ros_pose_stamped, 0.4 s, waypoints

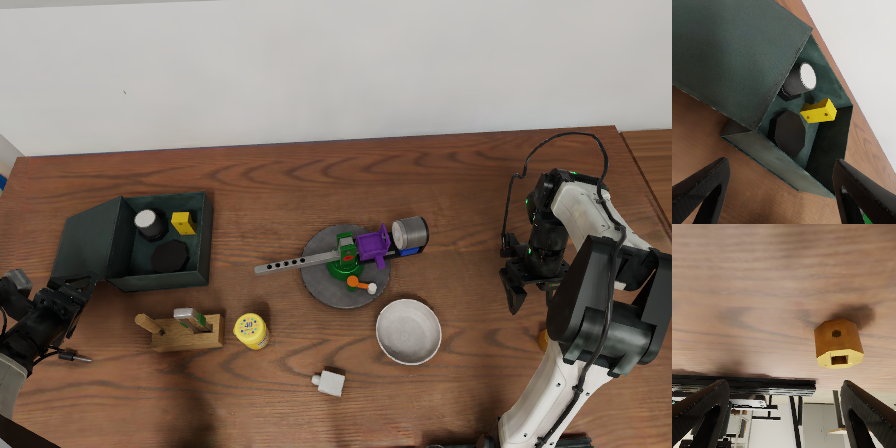R 259 -383 89, -51 -3 -86, 5 -100 0, 70. L 327 444 136, 82 -15 -55, 37 -60 71, 66. Camera 55 -3 819, 48 -3 -88, -6 -100 -1
right_pose: {position: {x: 0.2586, y: -0.3829, z: 0.0889}, orientation: {x: 0.964, y: 0.024, z: -0.264, w: 0.007}}
right_gripper: {position: 0.0699}
left_pose: {position: {x: 0.3274, y: 0.4444, z: 0.1359}, orientation: {x: 0.805, y: 0.357, z: 0.390, w: 0.268}}
left_gripper: {position: 0.0656}

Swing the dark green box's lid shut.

right_pose: {position: {x: 0.2383, y: -0.4304, z: 0.0746}, orientation: {x: 0.942, y: 0.149, z: -0.296, w: 0.046}}
right_gripper: {position: 0.0696}
left_pose: {position: {x: 0.3370, y: 0.4699, z: 0.0879}, orientation: {x: 0.727, y: 0.417, z: 0.404, w: 0.367}}
left_gripper: {position: 0.0645}
